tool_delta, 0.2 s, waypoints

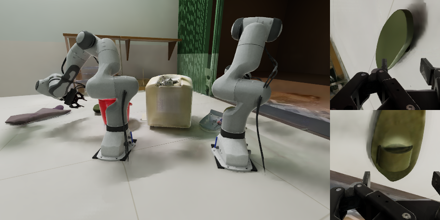R 579 362 1309, 31 85 42, -80 0 60, 88. L -671 373 1256, 48 56 68, -34 83 -44, 50. Camera 485, 0 32 95, 100 0 0

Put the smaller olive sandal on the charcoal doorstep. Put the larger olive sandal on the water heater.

R500500503500500500500 L501501501500500500499
